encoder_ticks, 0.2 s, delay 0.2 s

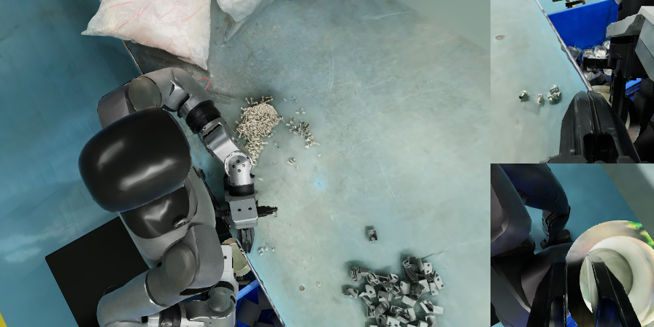R joints 49 -1 -16 -22 -26 -20 71, 31 -121 -59, 31 60 -74, 88 -47 -1, 13. L joints -40 21 -73 -14 -22 23 -32, 79 -141 9, -37 -83 -42, -91 40 0, 0. Camera 39 -204 1212, 9 17 -98, 87 -48 0
2601,2032,1866,1795,1752,1817,2853,13,1595,2292,1219,1891,1800,2311,1678,0

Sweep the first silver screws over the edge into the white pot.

2605,2019,1877,1794,1753,1825,2840,0,1634,2298,1215,1828,1823,2360,1698,0
